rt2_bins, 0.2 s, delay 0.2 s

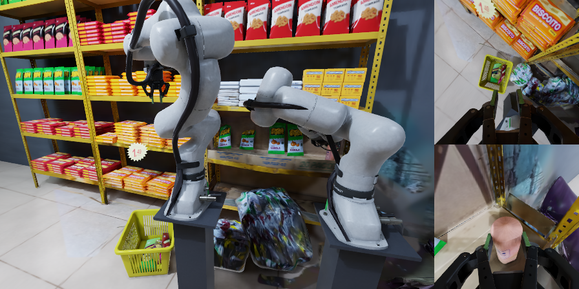R 512 -375 675, 60 -62 -52, -72 -70 1, 55. L 241 569 944, 25 17 -95, 62 -79 3, 38. Camera -731 19 1032, 93 22 -29, 23 -97 -1

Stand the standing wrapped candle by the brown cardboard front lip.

0 128 129 127 130 128 129 64 128 128 128 128 128 128 148
